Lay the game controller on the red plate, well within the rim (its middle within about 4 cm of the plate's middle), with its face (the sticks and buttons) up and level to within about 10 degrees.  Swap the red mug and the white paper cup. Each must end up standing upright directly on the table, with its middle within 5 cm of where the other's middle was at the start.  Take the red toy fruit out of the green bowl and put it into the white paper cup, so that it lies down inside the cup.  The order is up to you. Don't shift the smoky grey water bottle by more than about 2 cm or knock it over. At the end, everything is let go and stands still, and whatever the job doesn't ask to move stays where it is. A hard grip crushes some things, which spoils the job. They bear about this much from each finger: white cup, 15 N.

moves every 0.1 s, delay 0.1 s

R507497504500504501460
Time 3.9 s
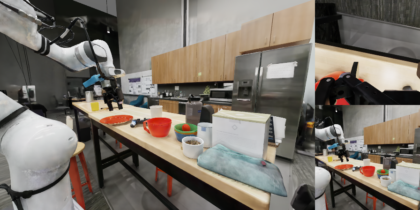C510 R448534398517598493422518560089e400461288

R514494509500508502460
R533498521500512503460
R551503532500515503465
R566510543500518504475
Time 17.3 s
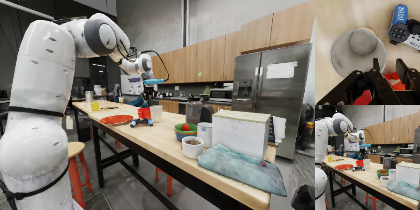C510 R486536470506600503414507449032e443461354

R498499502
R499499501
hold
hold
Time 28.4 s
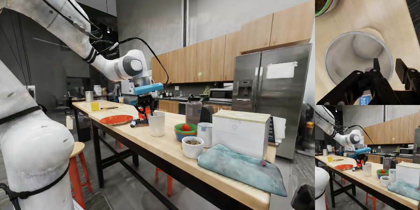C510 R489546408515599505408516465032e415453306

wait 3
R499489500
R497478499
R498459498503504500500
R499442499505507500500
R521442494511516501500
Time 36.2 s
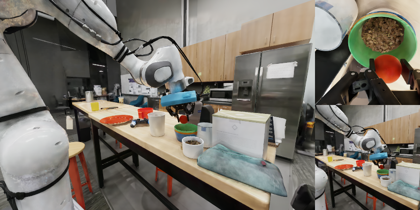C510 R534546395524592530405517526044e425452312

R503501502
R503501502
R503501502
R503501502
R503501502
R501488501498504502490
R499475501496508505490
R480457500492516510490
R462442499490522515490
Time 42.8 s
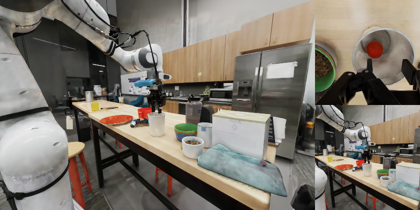C510 R498538414500600502431499573050e423451320

R435499556497535501523
R446517563497534501521
R458530570497531501511
R474539574498526501500
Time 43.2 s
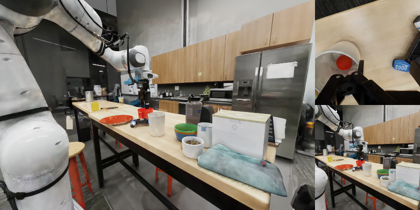C510 R479537428500600501456499590074e422452324

R483544575499523501500
R492538563498518500500
R497530551498514499500
R501516533498509499500
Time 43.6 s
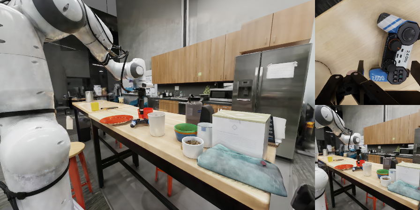C510 R471549446498600501475499597074e429453336

R502504521499505498500
R502497512499503498500
R501495507499502497500
R500495505499502497500
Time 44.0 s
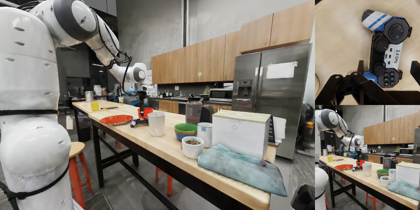C510 R471553452497600501480499598074e434455343

R500497504499502497500
R499498503
R499499502
hold
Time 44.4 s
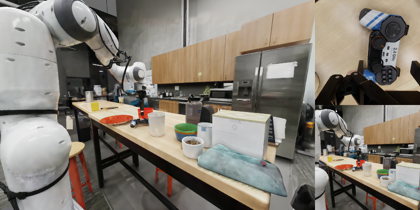C510 R472552453500600501481499598074e433455343

hold
hold
hold
hold
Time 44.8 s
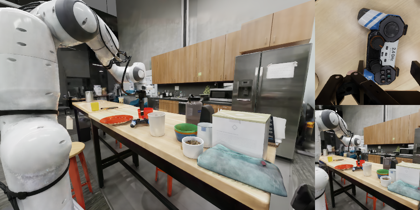C510 R471552453500600500482500598074e434455343

hold
hold
hold
hold
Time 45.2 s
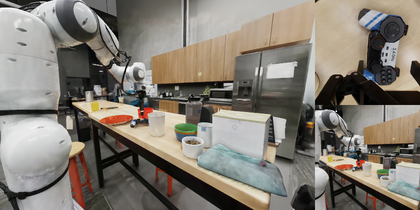C510 R471552453500600500482500598074e434456343

R498510499500503500500
R495520498500506500500
R495533498500506500500
R496543499500504500500
R497544501
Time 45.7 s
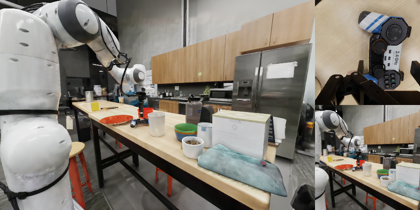C510 R471556452499600498486502599074e435456345

R498542502
R499528502503500499500
R499516502503500498500
R499507502503500498500
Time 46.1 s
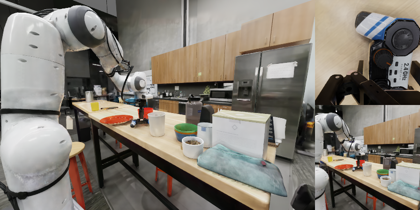C510 R471567452498600497487503599074e437458348

R499502501503500498500
R498502501503500498460
R498502501503500498460
R498502499502500499460
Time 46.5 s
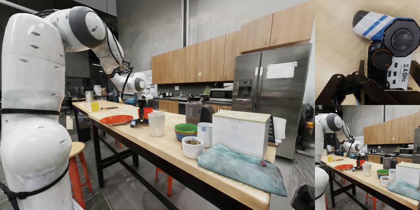C510 R471568453499600498487502599066e437458348

R498500498501500499460
R499500498501500500460
R499500498501500500460
R499501498500500500460
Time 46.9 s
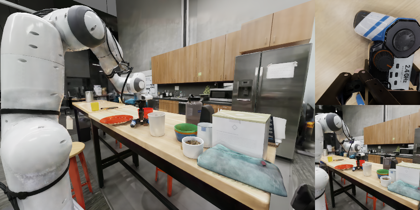C510 R471568453500600500487500599058e437457348

R499501498
R499501498
hold
hold
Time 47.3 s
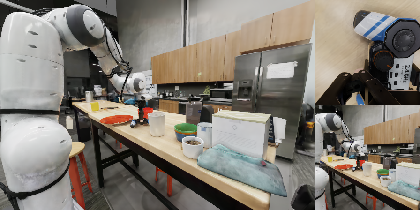C510 R470568453500600500487500599058e436457347

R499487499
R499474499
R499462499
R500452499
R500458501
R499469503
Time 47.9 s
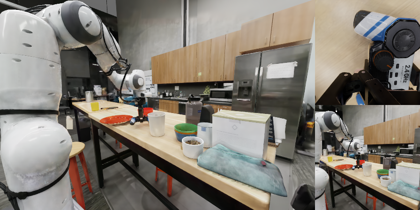C510 R470562452501600500487501599057e435456345

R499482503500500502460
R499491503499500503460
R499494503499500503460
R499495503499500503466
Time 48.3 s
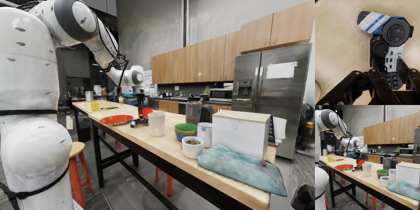C510 R470557452502600500487500599031e433455343

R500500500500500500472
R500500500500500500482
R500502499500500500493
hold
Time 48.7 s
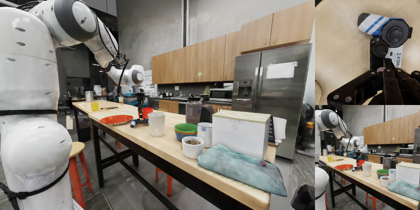C510 R470556452501600500488500599000e433455343

hold
R500502499500500500540
R500502499500500500540
R500502499500500500540
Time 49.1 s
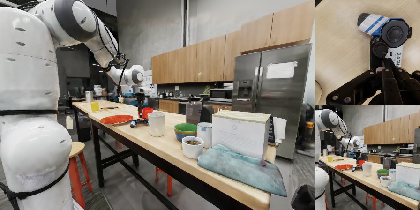C510 R470556452501600500488500599008e433455343

R500502499500500500540
R500501500500500500540
R500501500500500500540
R500500500500500500531
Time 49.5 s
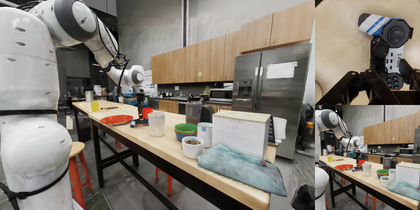C510 R470556452501600500488500599048e433455343

R501500500500500500521
R501500500500500500512
hold
hold
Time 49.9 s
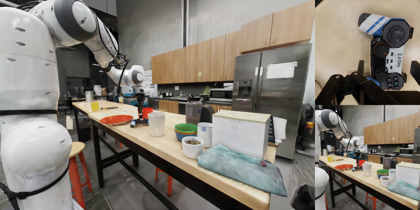C510 R470556451501600500488500599074e433455343

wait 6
R500508502500498500500
R499517503500497501500
R499526504500497501500
R500532505501496501500
R501533506501497500500
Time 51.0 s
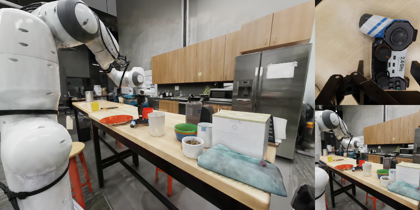C510 R470560451500600499486501599074e434456344

R501530505
R502520504
R502511504
R503504503
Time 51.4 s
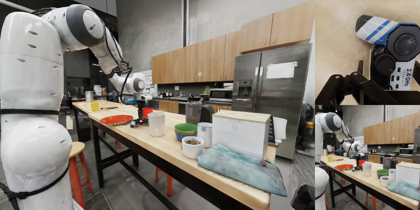C510 R469569452498600498485502599074e436457347

R503500503502499498500
R503500503502499498500
R503500502502499498500
R503500501501499498460
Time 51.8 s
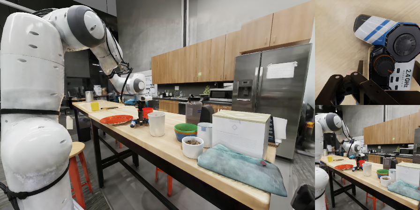C510 R469569452498600499485501599074e437457348

R502500500500499498460
R501500499500499499460
R501500499500500499460
R500500499500500500460
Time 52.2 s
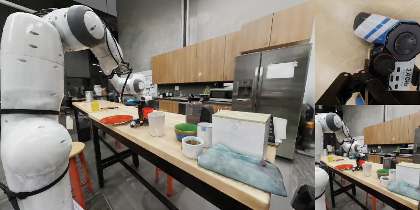C510 R470569453499600500484500599058e437457348

R500500499500500500460
R500500499500500500460
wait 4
R500496499
R500492499
R500489499
R500486499
R500486499
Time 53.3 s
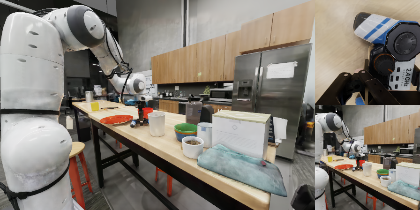C510 R470569453500600500484500599058e436457348

R499488499
R498490499
R498491498
R498492498
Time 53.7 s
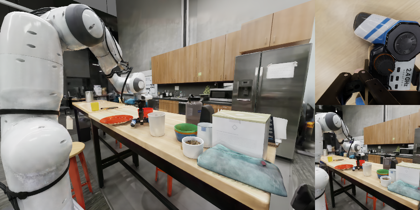C510 R470568453500600501484499599058e436457347

R498492498
R498492498
R498494499
R498496501
R499498502
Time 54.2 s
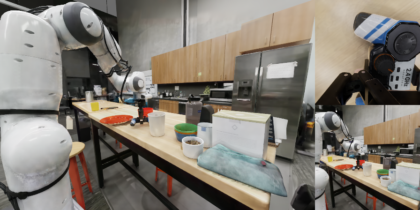C510 R470566452500600500484500599058e435457346

R499500503
R499501503
R499501503
R499502503
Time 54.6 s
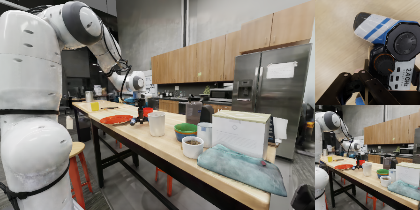C510 R470565452500600499484501599058e435457346

R500502503
R500502502
R500502502
R500502502
R500502502
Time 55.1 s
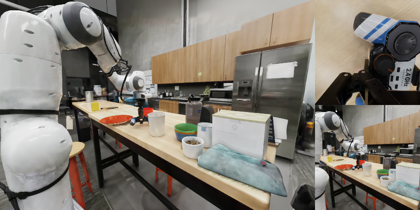C510 R470565452500600500484500599058e435457346

hold
hold
hold
hold
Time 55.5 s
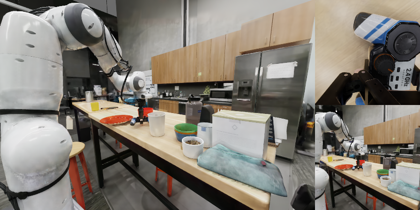C510 R470566453499600499484500599058e436457347

hold
R498488501
R496477502
R479463512
R462453520
R443455530
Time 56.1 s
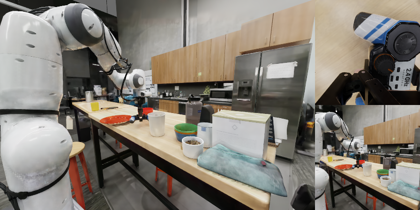C510 R467560455499600499483501599058e435457347

R431461536
R426476540
R426490543500503498490
R430507546499503498490
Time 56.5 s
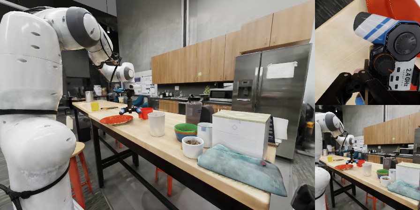C510 R445549465498600500482499598058e432457349

R434520549499503498490
R438530549499503498490
R442536549499503498490
R461541538
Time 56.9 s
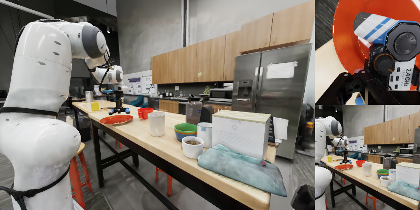C510 R422553476498600500482500598058e431462358

R479543527
R496536518
R504528513502502498490
R506515511503502498490
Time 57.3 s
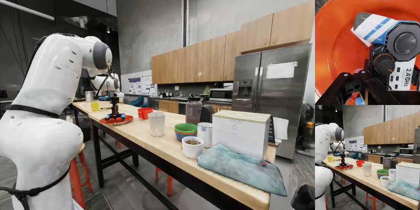C510 R413565482498600497482503598058e431468368

R505506509503502498490
R504501508504502498490
R504501507504502498490
R504501507503502497518
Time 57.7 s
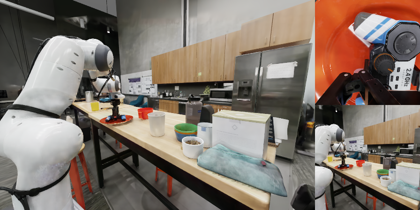C510 R413567482498600497483503598058e431469370

R504501506503502497518
R504502504502501498518
R502502503502501499512
R501503500
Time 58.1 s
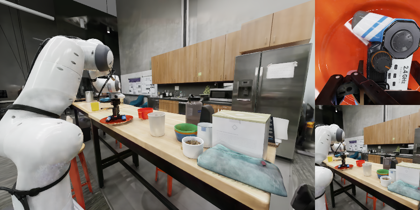C510 R414567484499600499484501599075e431469370

R501503499
R500503497
R500503497
R499502498
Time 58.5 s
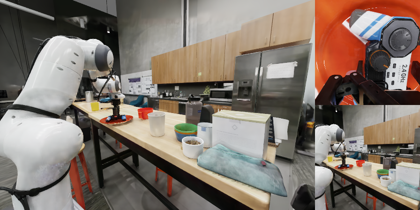C510 R415567485499600500484500599076e431469370

hold
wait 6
R500488499
R500478499
R500460499
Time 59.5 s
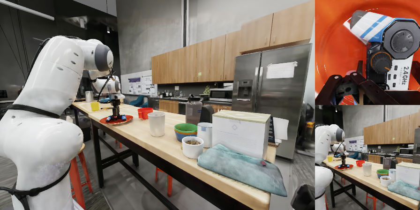C510 R414567484500600500484500599076e431469370

R500446498
R517445497500497501500
R532450497501494502500
R555466497501491503464
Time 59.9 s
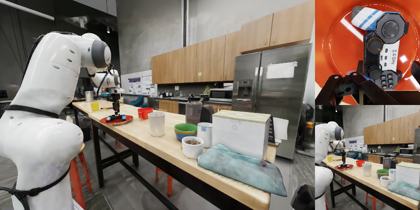C510 R417554486502600503484497599076e431467366

R572480497501490504464
R581490498501490505467
R581494499502489505478
R579494502503490505489
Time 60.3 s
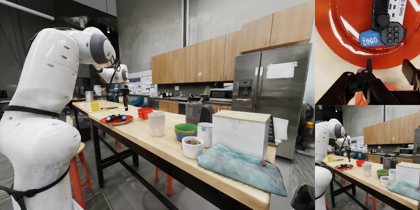C510 R439548486502600506477494597046e435465363

R576493505504490505500
R571493507503491505500
R568495510503492505500
R552498511502493505500
